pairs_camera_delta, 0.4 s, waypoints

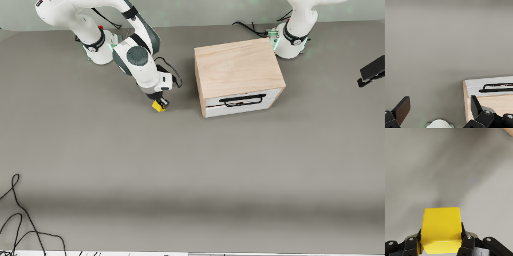R -157 -117 960, 5 32 95, 75 62 -25, 48. L 462 -114 493, 6 26 96, -100 7 5, 89. Camera 930, -4 -34 -94

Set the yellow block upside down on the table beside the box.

R: position x=+28 y=-8 z=+1 rotation rx=+28.2 ry=+23.0 rz=-10.1 grip=-40 | L: position x=+0 y=+0 z=+0
